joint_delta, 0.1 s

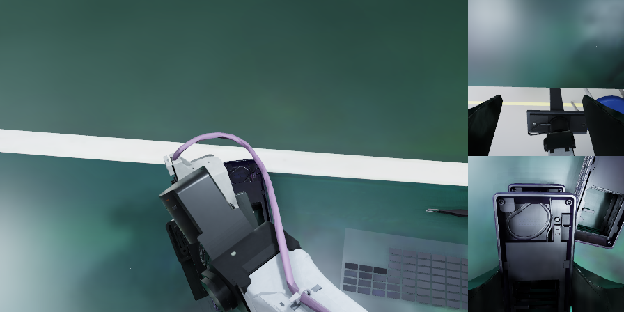R joints 42 97 59 -25 7 13, 275 -2 54, 41 20 -89, 46 -89 1, 55. L joints 12 86 110 -88 4 10, 273 280 310, 43 1 -90, 1 -100 -1, 87. Camera 69 -33 809, 44 3 -90, 7 -100 0

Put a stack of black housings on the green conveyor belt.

R501482551453502506495
